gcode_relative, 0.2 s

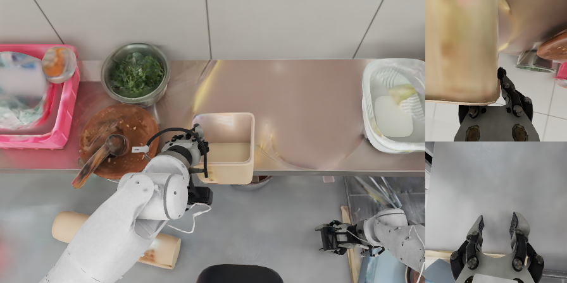R 320 -291 44, -6 71 -70, 100 8 0, 59. L 472 84 559, 72 -19 -66, 6 98 -21, 4. Camera 144 0 1324, 38 5 -92, 3 -100 -5

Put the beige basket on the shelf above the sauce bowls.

T1 G91 G1 X0.0 Y0.0 Z0.0 A0.0 B0.0 C0.0 S58.5
T2 G91 G1 X26.4 Y5.4 Z-0.5 A2.7 B-3.8 C1.8 S0.0
